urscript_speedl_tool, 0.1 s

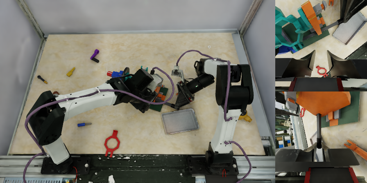R 143 905 428, -82 52 -25, 26 72 64, 18. L -4 855 411, 42 85 32, 68 -6 -73, 43. Camera 953, -3 87 49, 100 4 0

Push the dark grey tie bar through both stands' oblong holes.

speedl(in_tool([0.022, -0.006, 0.027, 0.01, -0.05, -0.06]), a=5) # right
rq_move(255) # right
speedl(in_tool([0.000, 0.000, 0.000, 0.00, 0.00, 0.00]), a=5) # left
rq_move(125) # left
